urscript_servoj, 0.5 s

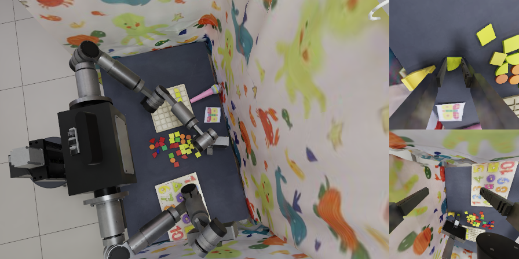R joints -23 111 114 -114 119 -143 -145, 376 -374 319, 28 -1 -96, -96 1 -28, 92. L joints -140 -126 146 -39 -27 91 44, 427 -37 30, -1 -5 -100, -96 28 -1, 23. Camera 317 -184 1439, 4 17 -98, 98 -22 0
servoj([-0.4067, 1.9443, 1.9859, -1.9954, 2.0766, -2.4939, -2.5289]) # right
rq_move(0) # right
servoj([-2.4370, -2.1930, 2.5474, -0.6873, -0.4629, 1.5943, 0.7717]) # left
rq_move(190) # left

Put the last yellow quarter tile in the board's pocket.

servoj([-2.4190, -2.1730, 2.5492, -0.7454, -0.4585, 1.6239, 0.7541]) # left
rq_move(255) # left
